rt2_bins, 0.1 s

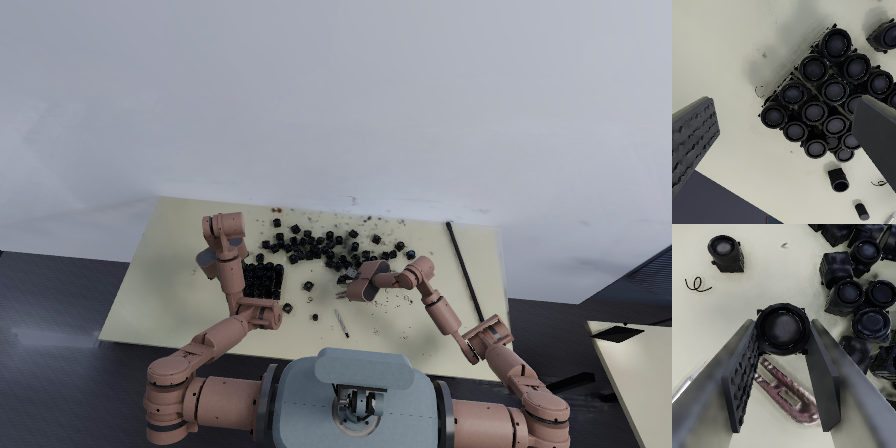R 465 38 77, 27 55 -79, 90 -43 1, 27. L 435 422 143, 3 2 -100, 68 -73 1, 82. Camera -89 40 1396, 51 3 -86, 9 -100 1

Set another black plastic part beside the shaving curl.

0 125 140 124 128 128 128 199 128 128 128 128 128 128 0
